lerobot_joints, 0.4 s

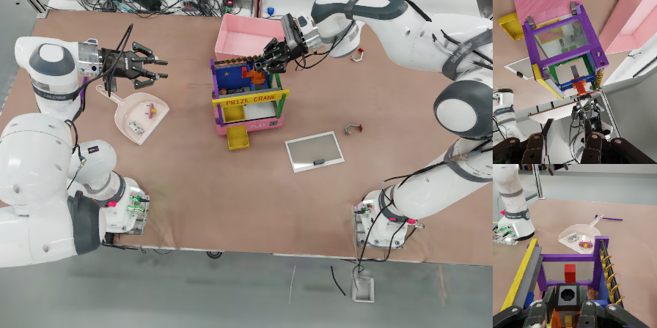R joints 30 9 6 -117 75 127 -116, 433 -7 313, -18 83 -53, 97 22 2, 28. L joints 27 -60 -25 -165 -87 94 -52, 331 296 402, 25 -87 -43, 95 13 30, 33. Camera -207 10 1090, 32 1 -95, 5 -100 1
{"right_j1.pos": 30.1, "right_j2.pos": 9.3, "right_j3.pos": 5.8, "right_j4.pos": -116.9, "right_j5.pos": 74.6, "right_j6.pos": 126.8, "right_j7.pos": -115.9, "right_grip.pos": 34, "left_j1.pos": 26.6, "left_j2.pos": -59.8, "left_j3.pos": -25.5, "left_j4.pos": -165.2, "left_j5.pos": -86.7, "left_j6.pos": 93.9, "left_j7.pos": -51.8, "left_grip.pos": 40}

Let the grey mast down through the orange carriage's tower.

{"right_j1.pos": 29.4, "right_j2.pos": 14.6, "right_j3.pos": 5.4, "right_j4.pos": -109.8, "right_j5.pos": 72.8, "right_j6.pos": 125.1, "right_j7.pos": -114.3, "right_grip.pos": 0, "left_j1.pos": 26.6, "left_j2.pos": -59.8, "left_j3.pos": -25.5, "left_j4.pos": -165.2, "left_j5.pos": -86.7, "left_j6.pos": 93.9, "left_j7.pos": -51.8, "left_grip.pos": 40}
